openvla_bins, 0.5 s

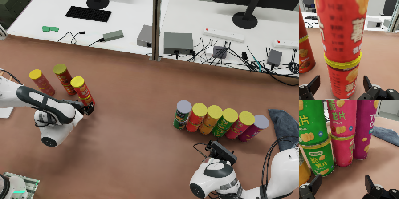R 389 244 1040, 60 -33 73, 74 58 -34, 88. L -375 13 1171, 18 -51 84, 98 15 -12, 88. Camera 1083, 0 -50 -86

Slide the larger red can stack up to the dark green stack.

128 128 128 128 128 128 254 129 126 133 127 128 128 255
